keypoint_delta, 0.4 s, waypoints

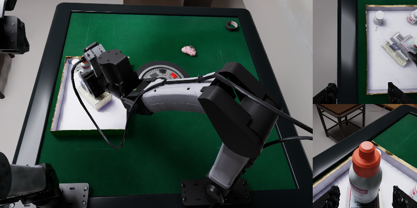R -158 548 447, -65 40 64, 70 -1 72, 52. L -293 398 385, -1 88 48, 100 -1 4, 50. Camera 704, 6 85 52, 100 -7 0

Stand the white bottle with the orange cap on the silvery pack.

R540442463491459508483462503 L500500500496500500505500500
